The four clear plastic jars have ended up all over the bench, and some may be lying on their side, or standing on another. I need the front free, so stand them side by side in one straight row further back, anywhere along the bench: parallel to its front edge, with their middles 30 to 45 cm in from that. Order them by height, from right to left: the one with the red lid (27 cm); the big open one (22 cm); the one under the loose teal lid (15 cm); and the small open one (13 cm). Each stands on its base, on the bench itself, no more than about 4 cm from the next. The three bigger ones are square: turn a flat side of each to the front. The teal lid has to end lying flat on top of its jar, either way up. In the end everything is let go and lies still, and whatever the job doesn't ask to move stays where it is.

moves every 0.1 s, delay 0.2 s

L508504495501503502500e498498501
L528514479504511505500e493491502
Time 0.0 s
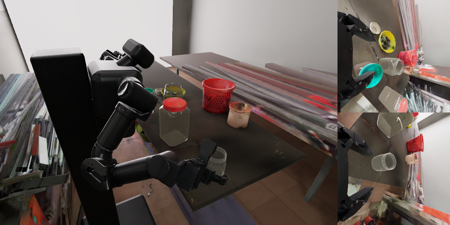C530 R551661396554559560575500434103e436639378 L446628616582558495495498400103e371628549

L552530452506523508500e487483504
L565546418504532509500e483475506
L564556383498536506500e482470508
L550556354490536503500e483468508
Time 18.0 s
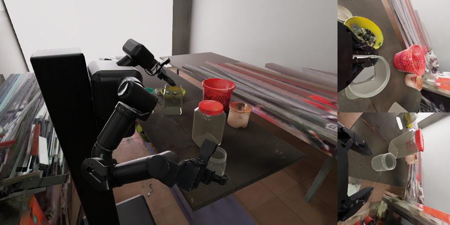C530 R551661396554559560575500434103e436639378 L512643605570570515503519402008e390609580

L501479500
L502475502
L502483502e501487505
L502491503e499490503
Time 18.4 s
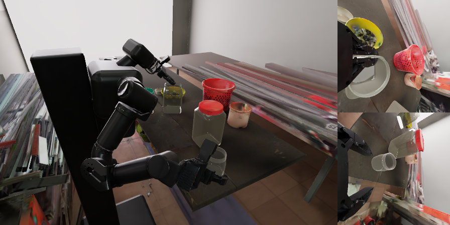C530 R551661396554559560575500434103e436639378 L511639604570570515502518402008e391608581

L500498502
hold
hold
hold
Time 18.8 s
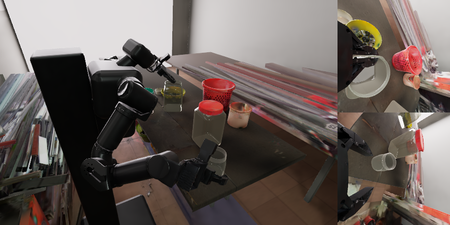C530 R551661396554559560575500434103e436639378 L512636605570570515503519402008e391605582

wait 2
L500479500
L500460500
L502464504
L502483505e501488504
Le498495501
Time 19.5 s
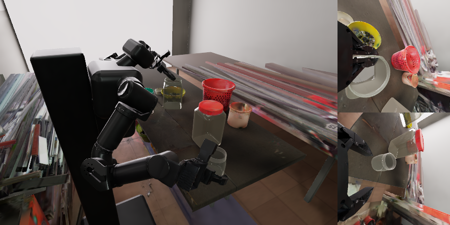C530 R551661396554559560575500434103e436639378 L511628604570570514502518402008e393601584

L499502501
hold
hold
hold
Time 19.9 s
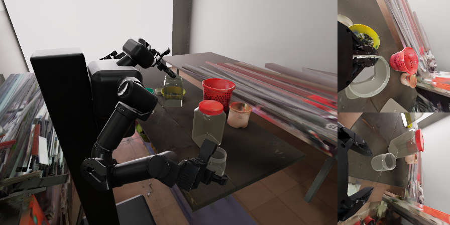C530 R551661396554559560575500434103e436639378 L512626605570569515502519402008e393598584

L501501500499500500493e501500500
L506502499497501498493e503505500
L514504497495503496493e506513499
L521507496494505494493e510520498
L529509490492507492493e515525497
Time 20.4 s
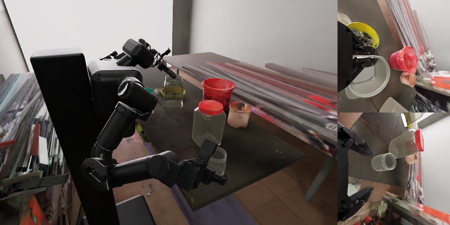C530 R551661396554559560575500434103e436639378 L512626604571569513502517401008e393599584

L536510483492510492493e521528496
L542510474492513492493e529530496
L548506462494517492493e536530495
L551505451496521492493e542527494
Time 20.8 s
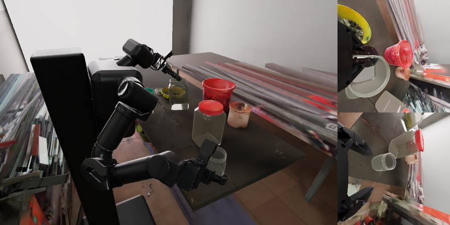C530 R551661396554559560575500434103e436639378 L525631600578562496490507401008e400609583

L552503439498524493493e547523493
L549503430500527495493e552518492
L544500423504529497493e555512491
L537499423507529499493e555505491
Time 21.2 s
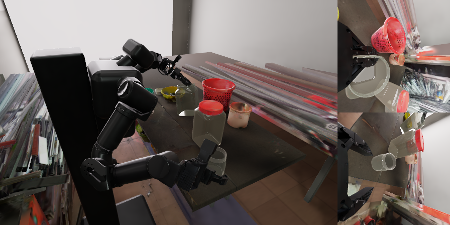C530 R551661396554559560575500434103e436639378 L543634579578555469461504408008e416619580

L529499425510529500493e553500490
L521500432512527500493e548496490
L514500441512524501493e542493490
L508501454511520502493e535492491
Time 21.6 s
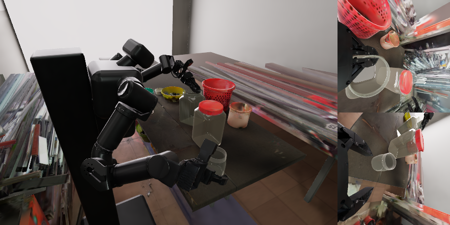C530 R551661396554559560575500434103e436639378 L555637550560560447428513432008e436621577

L505500468509515501493e526492493
L504500482506508501493e516495496
L502500493503503500493e507497498
L502499498
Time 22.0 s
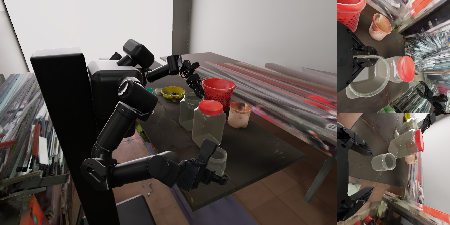C530 R551661396554559560575500434103e436639378 L557638534545568442413518454008e447619574

hold
hold
hold
hold
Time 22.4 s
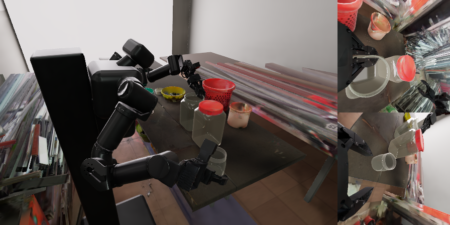C530 R551661396554559560575500434103e436639378 L557638533543570443412519456008e449619573

L501504497
L502508496
L502512494
L502513494
L501512496
L500510498
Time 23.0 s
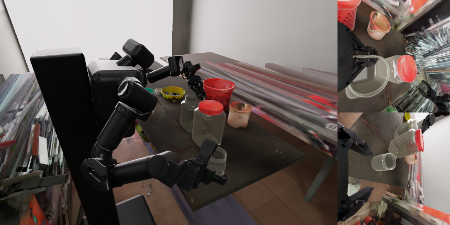C530 R551661396554559560575500434103e436639378 L558640531544570443412520456008e449620573

L499506500500499501540
L499503500500499501540
L500502499500500500540
L500502500500500500529
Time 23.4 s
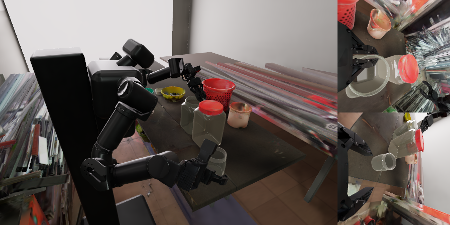C530 R551661396554559560575500434103e436639378 L558643531544570443412519456022e449621572

L500502500500500500516
L500501500500500500508
hold
hold
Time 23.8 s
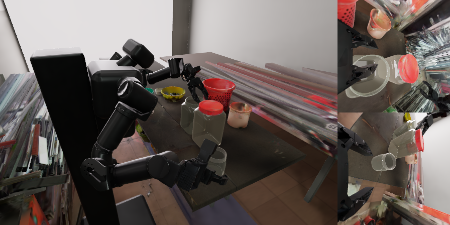C530 R551661396554559560575500434103e436639378 L558643530544570443412519456057e449621572

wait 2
L500487500
L500475500
L501465500
L501464499
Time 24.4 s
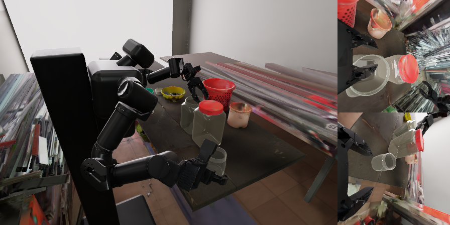C530 R551661396554559560575500434103e436639378 L558641531543570443412518456059e449620572

L484461504500500499521
L467459509500501499521
L458459517500500500517
L458462517500500500507
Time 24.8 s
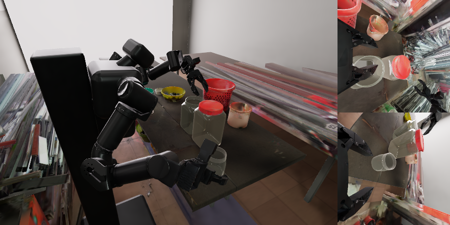C530 R551661396554559560575500434103e436639378 L554628531544570443412519456068e450615575

L475477510
L491493504
L497501499
L497501499
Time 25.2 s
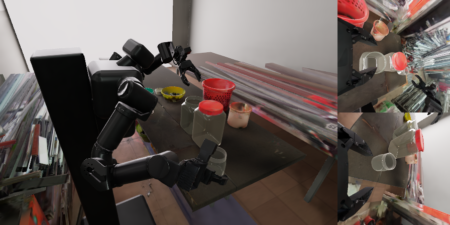C530 R551661396554559560575500434103e436639378 L543616537544570444413520456080e442611580

L497500499
L497500499
hold
hold
hold
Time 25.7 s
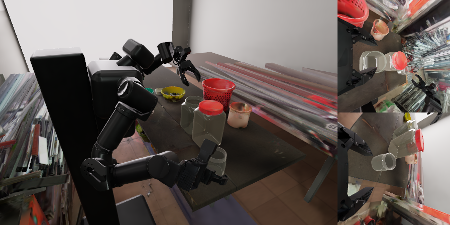C530 R551661396554559560575500434103e436639378 L542616537544570443412519456080e442611581

L500501503e499501500
L500506511498498500500e494504500
L501513525496496501500e488509500
L498522540494494502500e481513499
L494530553492492502500e474516499
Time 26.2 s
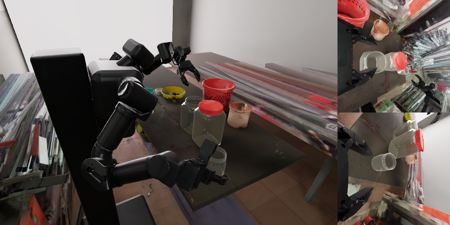C530 R551661396554559560575500434103e436639378 L542616538544569443412519456080e441612581

L486539564492490502500e467518498
L476547573492489503500e462517497
L465554580492487503500e458515496
L452559585493486503500e454512496
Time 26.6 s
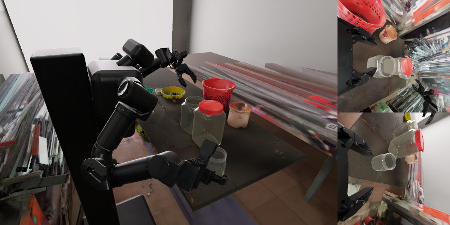C530 R551661396554559560575500434103e436639378 L539628561550563441418513445080e430618580

L437562587496485504500e452508495
L423561586498485504500e451503494
L412556582500485504500e452498494
L403550576502485505500e454493494
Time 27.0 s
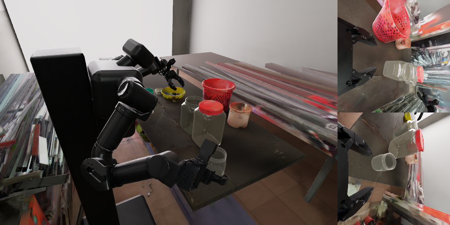C530 R551661396554559560575500434103e436639378 L519648594559560447429508430080e413621579

L398540568505486506500e457488495
L397531559506488506500e461485496
L400521550507490506500e467483497
L407513541508491506500e472482497
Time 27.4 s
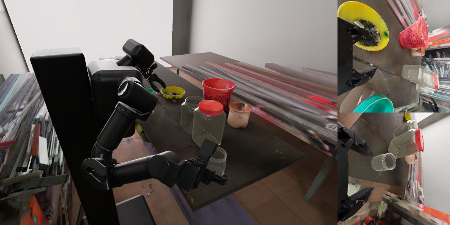C530 R551661396554559560575500434103e436639378 L488663621565564460441509420080e397619577

L417505533508493506500e476482498
L429501525507495506500e482483499
L444498519506496505500e487486500
L459497513505497503500e491489500
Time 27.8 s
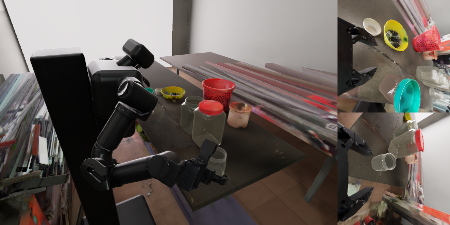C530 R551661396554559560575500434103e436639378 L449668639564573476450516415080e386612576

L475498507502498502500e495493500
L489500503e499497501
L498500501
hold
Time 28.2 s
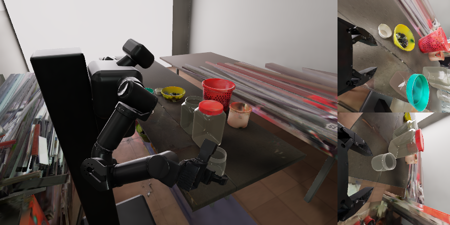C530 R551661396554559560575500434103e436639378 L435667644562577482452519414080e382608576

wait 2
L505521472495504497500e494511491
L514558407481510490500e480532468
L514579349468511483500e468546445
L502555392477506490500e476531459
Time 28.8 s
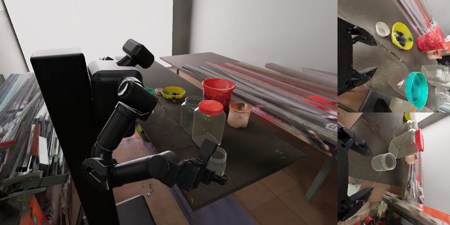C530 R551661396554559560575500434103e436639378 L436668641563575480451519415080e382609575

L498529428485502494500e484517470
L503506468494501495500e493506487
L498508481496500499500
hold
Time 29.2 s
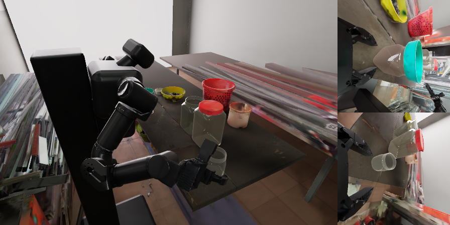C530 R551661396554559560575500434103e436639378 L441688598571552453444502417080e373621560

hold
hold
hold
L504500498
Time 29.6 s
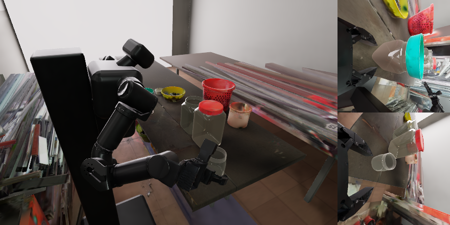C530 R551661396554559560575500434103e436639378 L440689596571551452444500417080e371622558

L508500495
L509501492
L508502491
L506502491
L505502492
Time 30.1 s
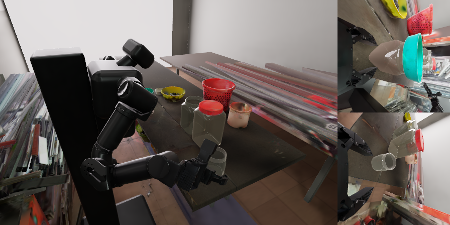C530 R551661396554559560575500434103e436639378 L444688594572550452444501417080e371621557

L507503492500499500500
L510502491500498500500
L508502491e493495497
L508502491500498501500
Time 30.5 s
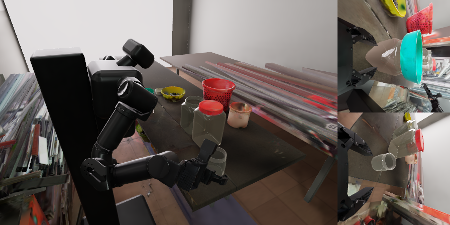C530 R551661396554559560575500434103e436639378 L447688592573550453445501417080e369621556

L510502491499498501500
L511501490499498501500
L506502493
L506502492500499500500
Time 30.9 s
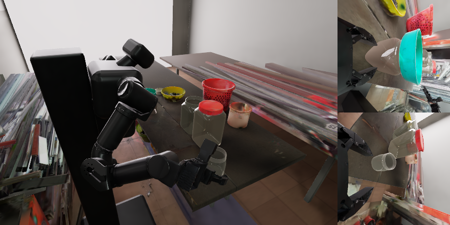C530 R551661396554559560575500434103e436639378 L451689589574550455448500415080e367619555

L509503493501498500500
L511502491500498500500
L506502493
L506502493500499501500
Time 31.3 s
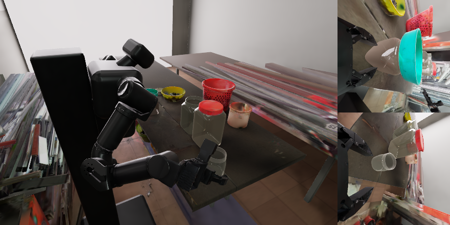C530 R551661396554559560575500434103e436639378 L455689587576550458451501413080e366619554

L510502493500498501500
L512502491500498501500
L506502494
L506502493500499500500
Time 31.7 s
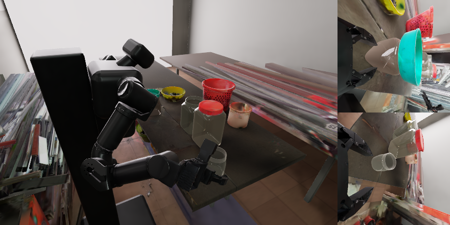C530 R551661396554559560575500434103e436639378 L460688585577550460454500411081e365619553

L509503493500497500500
L512502491
L507502493
L507502494501499501500
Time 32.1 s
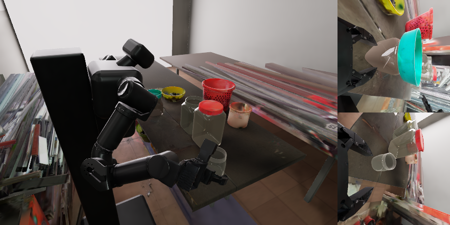C530 R551661396554559560575500434103e436639378 L464688583578550463457500410081e364619551

L511502494501497501500
L512501491
L507502493
L507502494500499500500
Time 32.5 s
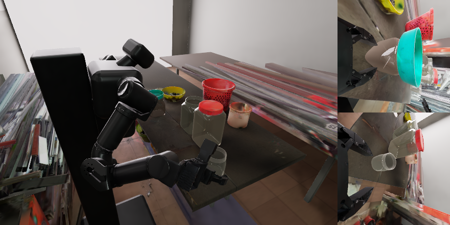C530 R551661396554559560575500434103e436639378 L468688581579550465459500409081e363619551

L511502494500497500500
L514501493
L508501494
L509501495500499500500
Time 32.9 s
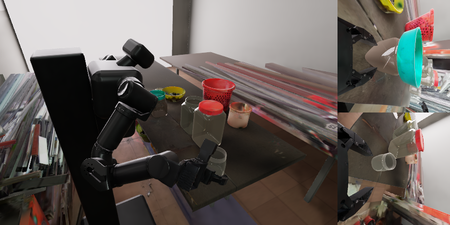C530 R551661396554559560575500434103e436639378 L472689579580550467462500407081e363619550

L512501495501497501500
L514501493501497500500
L508500494
L507502494
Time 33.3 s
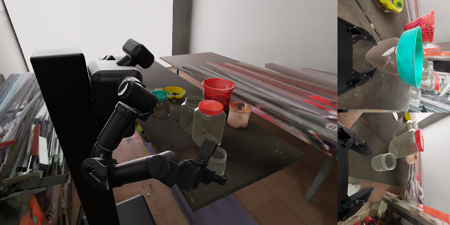C530 R551661396554559560575500434103e436639378 L477689578581550470465500406081e364620550

L510502495500498500500
L512501494
L510500494500499500500
L509500495500499500500
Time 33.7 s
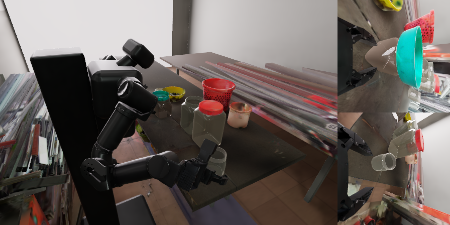C530 R551661396554559560575500434103e436639378 L480689576582550472468500405081e364621549

L508500496501499500500
L508501496501499500500
L507501496500499500500
L507501497
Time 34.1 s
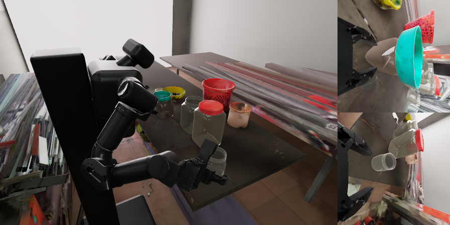C530 R551661396554559560575500434103e436639378 L484689575583550474470500405081e364621549

L506501497500499500500
L505500498
L504500497
L504501498
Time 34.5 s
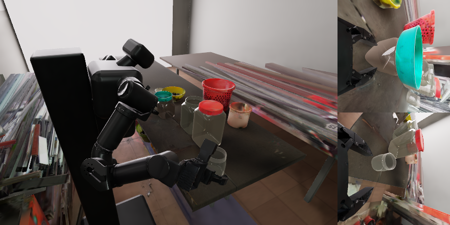C530 R551661396554559560575500434103e436639378 L486689574583550475471500404081e365622549

L505501498500499500500
L504501498
L504500498
L504500498
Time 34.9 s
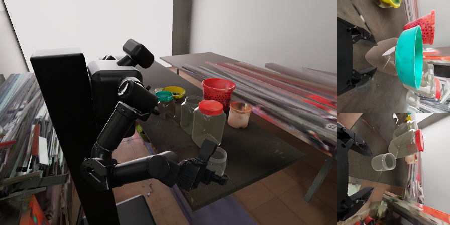C530 R551661396554559560575500434103e436639378 L487689573583550476472500404081e366623549

L505500498
L505500498
L504500498
L504501498
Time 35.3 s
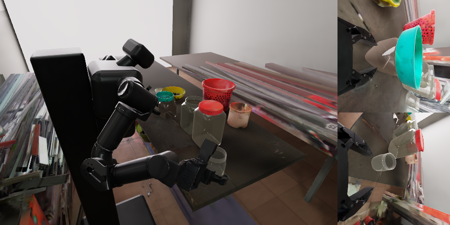C530 R551661396554559560575500434103e436639378 L489689573583550476472500404081e366623549

L504501498501499500500
L504501498
L502500498
hold
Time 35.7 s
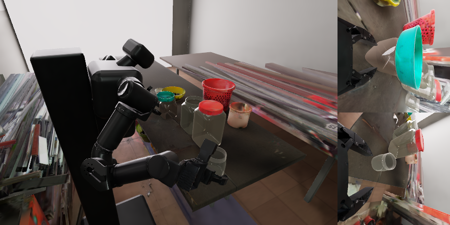C530 R551661396554559560575500434103e436639378 L490689572584550477473500404081e366624549

hold
hold
hold
L506501498500501500500
L512501497
